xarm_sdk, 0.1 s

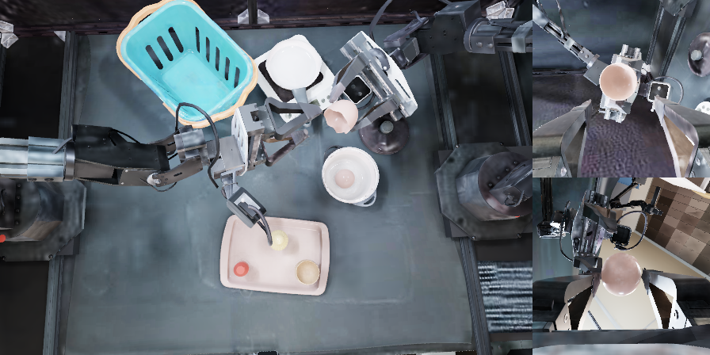R 98 -129 258, -68 72 15, -73 -63 -28, 45. L 78 -69 266, 23 -96 -14, -12 12 -99, 64. Camera -94 4 739, 20 -2 -98, -4 -100 1
right.set_servo_cartesian([97.8, -129.3, 257.7, -61.2, 71.4, 70.9])
right.set_gripper_position(589)
left.set_servo_cartesian([77.9, -69.1, 265.9, -98.3, -4.8, -166.1])
left.set_gripper_position(833)

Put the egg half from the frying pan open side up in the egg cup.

right.set_servo_cartesian([97.4, -129.3, 257.8, -61.2, 71.3, 70.9])
right.set_gripper_position(458)
left.set_servo_cartesian([78.8, -74.5, 266.1, -98.3, -5.0, -166.0])
left.set_gripper_position(850)
